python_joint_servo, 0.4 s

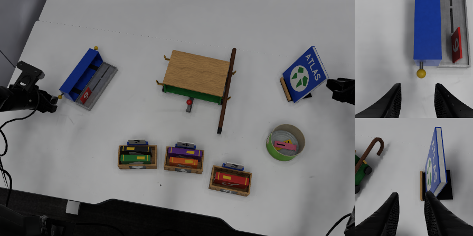R joints -24 113 -94 53 59 -65, 500 -365 217, 61 48 -63, 41 -87 -26, 23. L joints 28 99 -55 -41 34 76, 371 414 98, 49 -13 -86, -27 -96 -1, 33. Camera 30 -37 944, 38 7 -92, 19 -98 0
right.servo_j([-0.424, 1.980, -1.639, 0.926, 1.023, -1.134])
right.gripper.move(0.023)
left.servo_j([0.487, 1.726, -0.966, -0.718, 0.585, 1.321])
left.gripper.move(0.033)

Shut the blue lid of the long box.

left.servo_j([0.450, 1.815, -0.977, -0.774, 0.531, 1.370])
left.gripper.move(0.034)
